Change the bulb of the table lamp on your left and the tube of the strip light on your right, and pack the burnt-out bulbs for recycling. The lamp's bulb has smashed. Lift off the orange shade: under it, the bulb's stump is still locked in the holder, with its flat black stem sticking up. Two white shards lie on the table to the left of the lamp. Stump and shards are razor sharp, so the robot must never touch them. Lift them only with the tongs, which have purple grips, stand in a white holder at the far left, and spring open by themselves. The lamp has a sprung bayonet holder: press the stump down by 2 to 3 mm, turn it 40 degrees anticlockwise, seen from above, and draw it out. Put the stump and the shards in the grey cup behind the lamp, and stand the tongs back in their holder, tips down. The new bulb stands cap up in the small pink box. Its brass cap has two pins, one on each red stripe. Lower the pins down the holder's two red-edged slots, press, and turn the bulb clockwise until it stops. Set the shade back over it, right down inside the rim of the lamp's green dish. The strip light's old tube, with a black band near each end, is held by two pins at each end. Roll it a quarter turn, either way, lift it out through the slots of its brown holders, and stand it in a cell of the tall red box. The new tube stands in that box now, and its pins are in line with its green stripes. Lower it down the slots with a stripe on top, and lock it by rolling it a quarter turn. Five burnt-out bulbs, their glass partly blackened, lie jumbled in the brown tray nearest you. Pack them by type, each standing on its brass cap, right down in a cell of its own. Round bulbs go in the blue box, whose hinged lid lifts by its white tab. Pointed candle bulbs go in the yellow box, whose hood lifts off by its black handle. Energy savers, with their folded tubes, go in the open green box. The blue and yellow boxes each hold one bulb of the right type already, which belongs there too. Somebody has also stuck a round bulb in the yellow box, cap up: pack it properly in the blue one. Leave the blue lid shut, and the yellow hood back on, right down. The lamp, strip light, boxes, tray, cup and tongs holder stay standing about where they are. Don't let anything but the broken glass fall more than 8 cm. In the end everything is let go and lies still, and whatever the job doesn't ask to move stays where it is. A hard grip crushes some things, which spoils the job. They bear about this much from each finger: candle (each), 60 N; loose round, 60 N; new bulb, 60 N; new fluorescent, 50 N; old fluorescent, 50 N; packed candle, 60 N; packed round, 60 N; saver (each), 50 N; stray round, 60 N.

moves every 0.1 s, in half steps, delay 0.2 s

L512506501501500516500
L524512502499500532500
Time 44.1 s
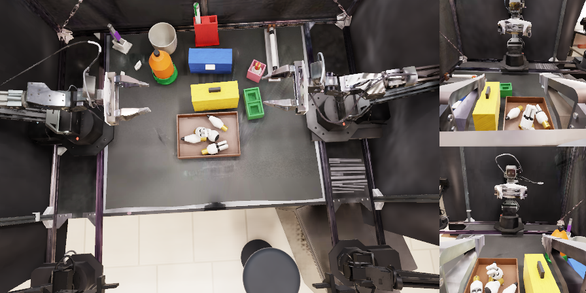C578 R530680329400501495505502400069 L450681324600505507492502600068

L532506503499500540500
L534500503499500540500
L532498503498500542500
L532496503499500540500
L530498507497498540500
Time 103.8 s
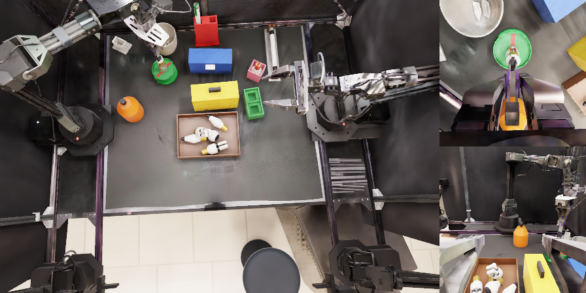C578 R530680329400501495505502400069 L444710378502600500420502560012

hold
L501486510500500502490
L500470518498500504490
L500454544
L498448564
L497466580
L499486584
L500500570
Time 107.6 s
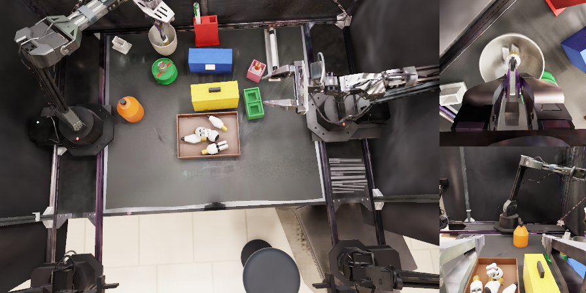C578 R530680329400501495505502400069 L445722407502600500420501560012

hold
L500500500500500498514
L500500500500500498508
L500500500500500498505
hold
hold
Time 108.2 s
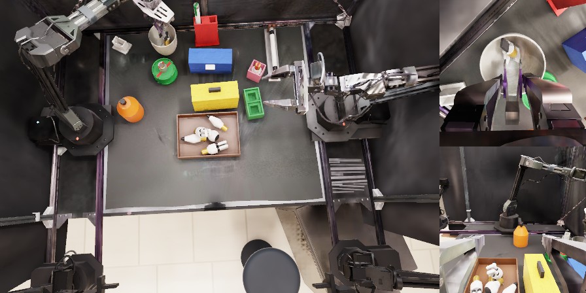C578 R530680329400501495505502400069 L444723407502600500420501559022

hold
L502452502504502498500
L504408504506502497500
L506388505508502495500
L504390502508502495500
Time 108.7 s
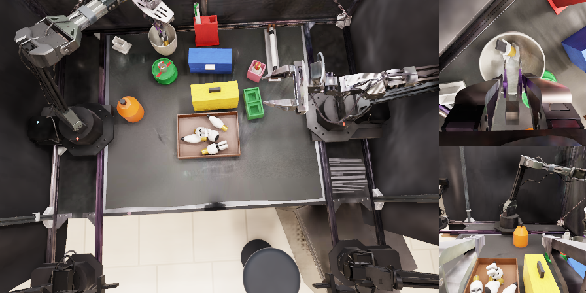C578 R530680329400501495505502400069 L444719407501600499420502559022

L489428493506500499500
L475456484506498501500
L456480472508496501500
L441496459508496503500
L449502465508496503500
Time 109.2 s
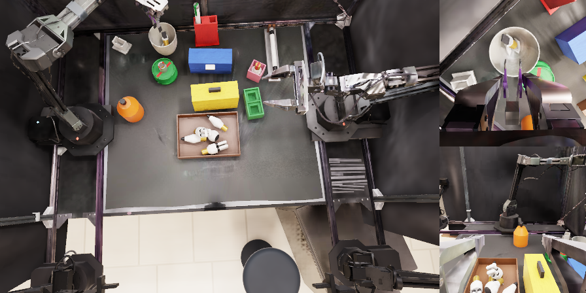C578 R530680329400501495505502400069 L441707405501600502419500559022

L443506467508494503500
L437510464508494503500
L429512462508492503500
L448510475506494503500
L447514483506494503494
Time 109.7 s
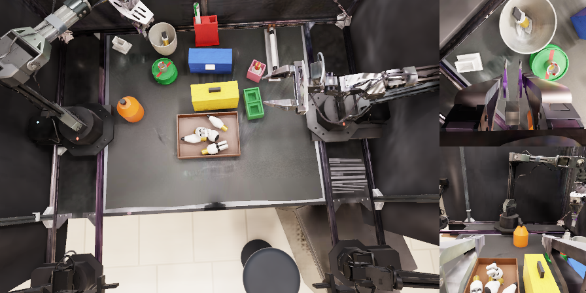C578 R530680329400501495505502400069 L427709396499600507418495557022

L437520487506494505494
L423524485508494505500
L445518489506496503500
L445520505506496503494
L440528517506496505494
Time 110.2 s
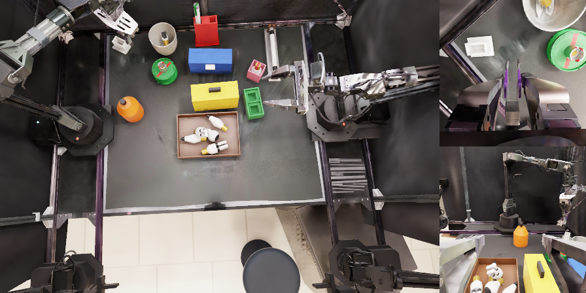C578 R530680329400501495505502400069 L414712392497599511415491553018

L432530522508494505500
L444530541507494507500
L461528553506494505500
L473530556503496506500
L484520541
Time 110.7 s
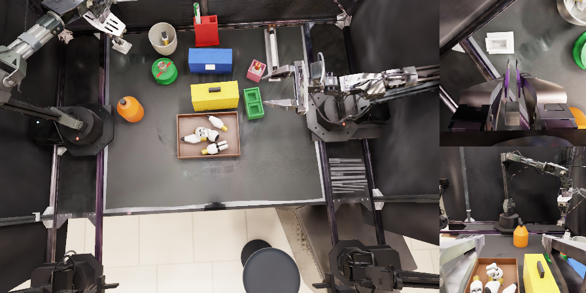C578 R530680329400501495505502400069 L403718398494599516414486549015

L493514540502498502500
L493514540
L491514539502498502500
L493510532
L498512522
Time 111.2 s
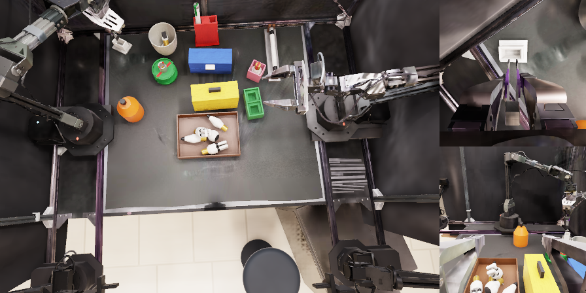C578 R530680329400501495505502400069 L399722405491598517413485547015

L501514512
L501518508
L500522504
L498526500496498502500
L498526498
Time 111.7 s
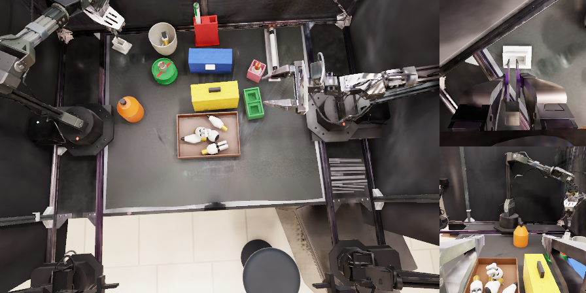C578 R530680329400501495505502400069 L399723407492598518413484547015

L498520500
L498514500
L498512500
L498512500
L498512500
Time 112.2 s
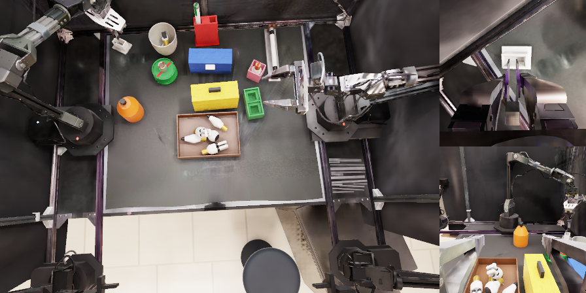C578 R530680329400501495505502400069 L399725407491598518413484547015

L500512500
L500508500
L500506500
hold
hold
hold
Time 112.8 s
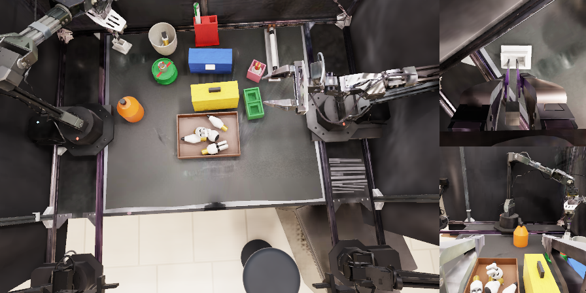C578 R530680329400501495505502400069 L399726407491598516413484546015

hold
L498508498
L496516496
L498524496
L498528500
L501524506496500496500
L505518512493498491500
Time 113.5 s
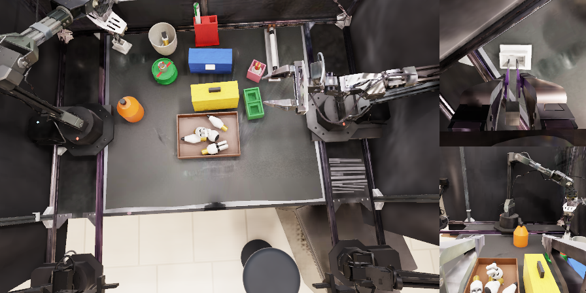C578 R530680329400501495505502400069 L399730406491598516413484546015

L501516514489498489500
L500512518489500487500
L498508518489500487500
L499508516491500489500
L503500514495500494500
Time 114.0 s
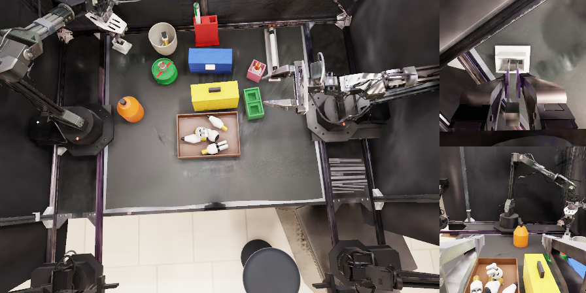C578 R530680329400501495505502400069 L398736408497600507412494546015

L501500510496502496500
L499500508496502496500
L495504508496502498500
L495502508496502498500
L499498508
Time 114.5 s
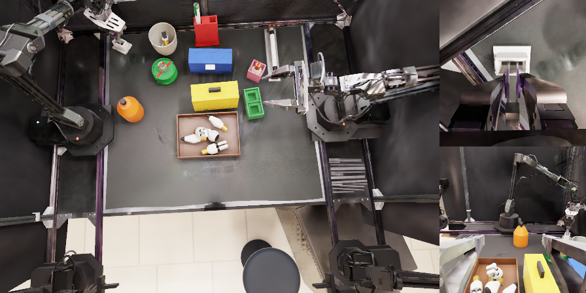C578 R530680329400501495505502400069 L397738408500600501411499546015

L501494508
L501494508
L501492508
L501492508
L501492508
L503494506
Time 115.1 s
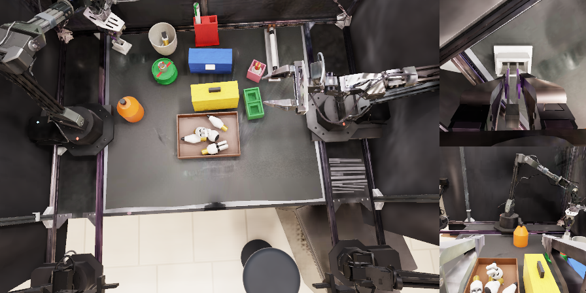C578 R530680329400501495505502400069 L397739408501600500412501547015

L504494504
L504496502
hold
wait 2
R488506499501500484500 L502500500500500500532
R476512498505500468500 L500500500500500500532
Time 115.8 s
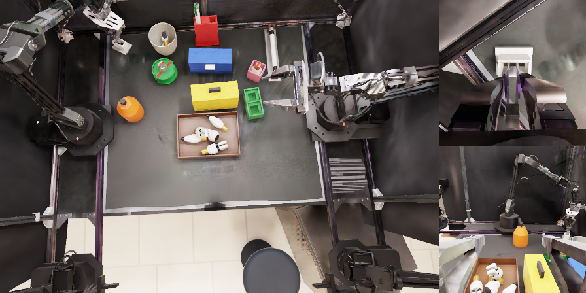C578 R530680329400501495505502400069 L397738409501600500412501547015

R468510497502500458500 L491492483502500500519
R466510499498500456500 L483486464
R466510499502502456500 L476478454
R468508501506500456500 L474476452
R472510500506498456500 L467472445
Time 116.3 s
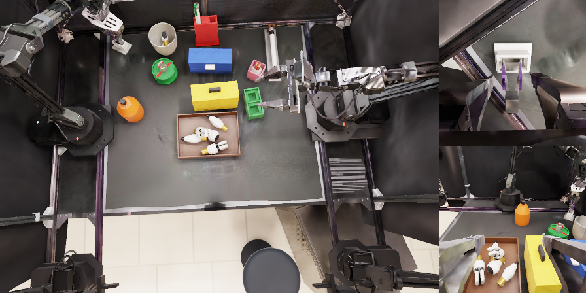C578 R525684329405530495506500400069 L396736406501600501412501548046

R474512500502496458500 L463468437
R485518515505490462500 L472478453
R495524530509484465500 L484492473
R506528543509480469500 L491504485
R512530547508478473500 L493506487
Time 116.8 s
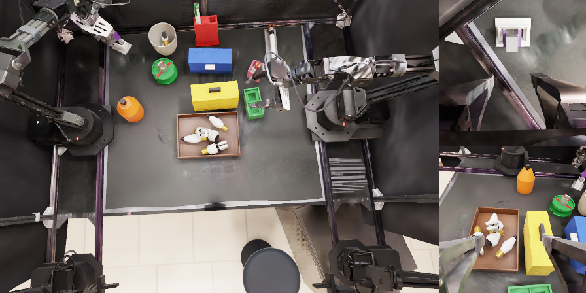C578 R521690331420560493514506401069 L391730398502600502412501547046

R516530550510476475500 L493504489
R516530550510474475500 L495504494
R518532550512472473495 L496502496
R520532552514472473495
R519532554514470473490
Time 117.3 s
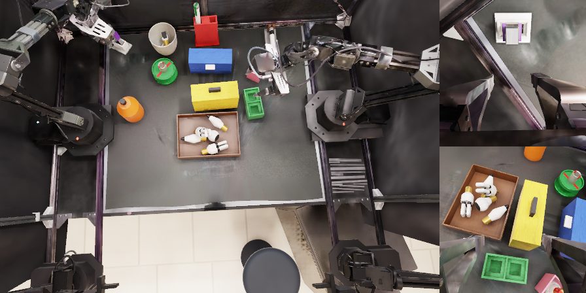C578 R524701343439578487535512407067 L390730396501600501412501547046

R519532556516470473492
R519532556516470473489
R519530554516472473492
R517528554516472473489
R517528554516470473492
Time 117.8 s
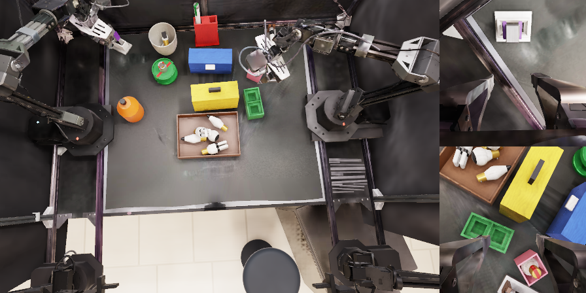C578 R529710356462591486559512420051 L390731396501600501412501547046

R519528556516470473495
R519528556516472473500
R519528556518472475500
R517526554516472475500
R511512537511480485500
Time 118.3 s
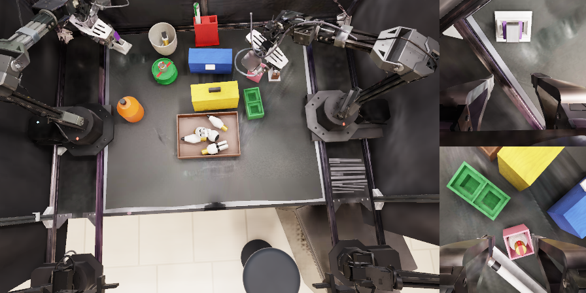C578 R533720368485599492577506437042 L390731396501600501412501547046

R509508531511484487500
R507506531511484487500
R508506527509486489500
R506506521507488493500
R505506514505490494500
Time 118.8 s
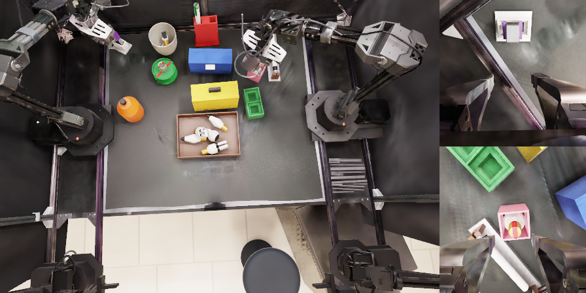C578 R536725376500600499586500448042 L390731396501600501412501547046

R503504512504492496500
R501498510504496498500
R499498506
R498502502
R500506498
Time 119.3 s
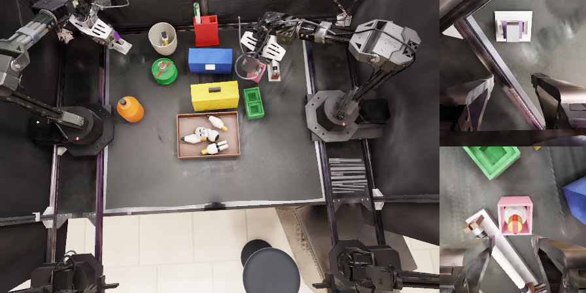C578 R537728378504600501588497452042 L390731396501600501412501547046

R502508496
R506504495
R506500495
R507496493
R507496493
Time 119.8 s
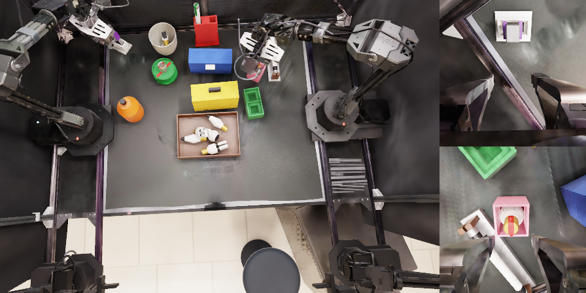C578 R536730379503600502588499453042 L390731396501600501412501547046

R507496493
R507496493
R505496494
R502494496
R502494498
R500494498
hold
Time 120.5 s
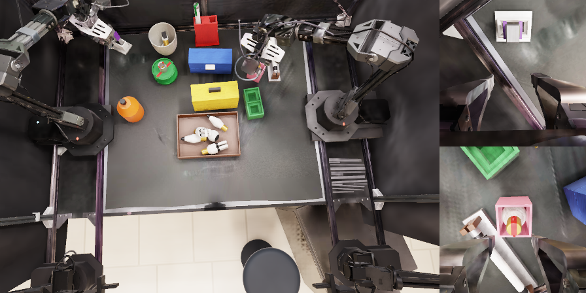C578 R537730378503600502588498453042 L390731396501600501412501547046

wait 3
R494498499500498502500
R488498499500496504500
R490512497
R492524497
R498530498
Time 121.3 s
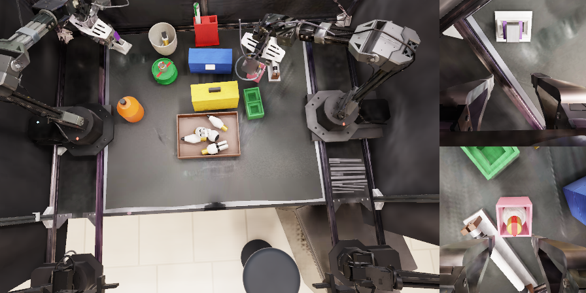C578 R536730378502600502588499453042 L390731396501600501412501547046

R500532496
R498530496
R498528498
R498526498
R500526498
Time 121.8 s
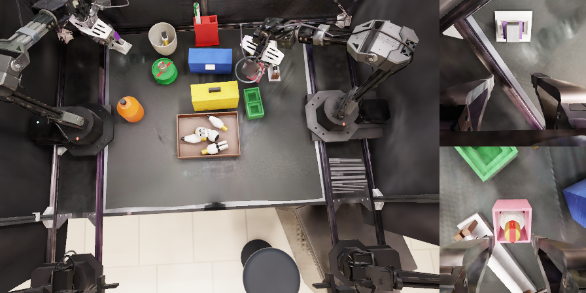C578 R536734378501600502588501453042 L390731396501600501412501547046

R500526498
R500522498
R500516498
R500512498
R500510498
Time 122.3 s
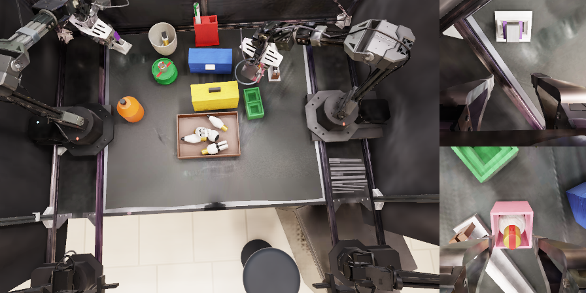C578 R536737378501600502588501453042 L390731396501600501412501547046

R500510498
R500510498498498496460
R498506498498498498460
R498504500500498498473
R498502500500500500480
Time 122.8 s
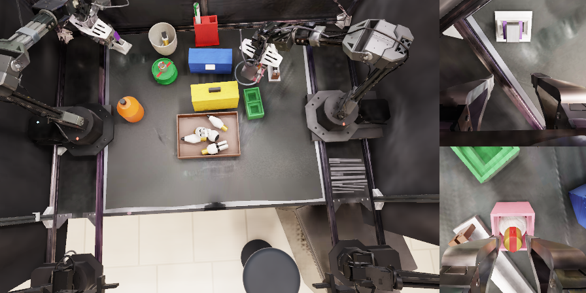C578 R536738378502600502589499454022 L390731396501600501412501547046

R498502500500500500480
R498500500500500500480
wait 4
R494482501502500502490 L522492480499500486500
R490464505504500504490 L542484457500500472500
R487460507503500506490 L540482457500500472500
R487446509503500508490 L544482456501500470500
R491434507503502506490 L549482448501500464500
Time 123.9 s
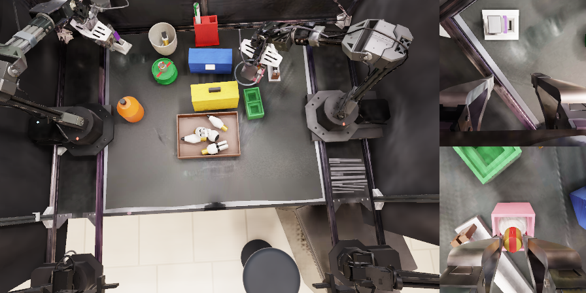C578 R536737377502600502589499454022 L395728391512599501413510548046

R494440505503502506490 L542484455501498470500
R494436505503502506490 L544484454501498470500
R494432505503500506490 L552482450501500466500
R494438505501500506490 L544486456501500470500
R492436503501500508490 L548484458501498468500
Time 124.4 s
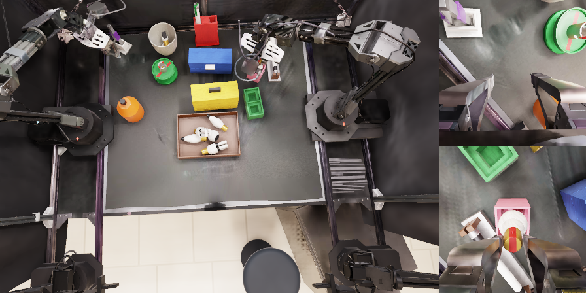C578 R536727378502600502589499454022 L405724381536593503418530548046

R490430501501502508490 L556482453499498464500
R492438501501502508490 L547484462499500470500
R484450501497506516490 L551482464499500470500
R476458498490510523490 L562478461499500464500
R478464504492510521490 L553482466499502470500
